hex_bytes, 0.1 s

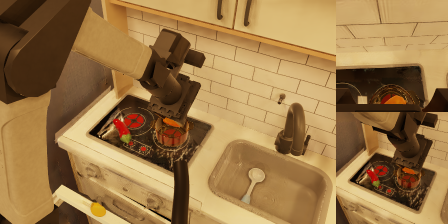R 13 546 569, 32 81 50, 85 -1 -53, 41. Camera 667, 0 67 74, 100 0 0

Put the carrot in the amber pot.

8027FE7FB7FF7F97FDFFF
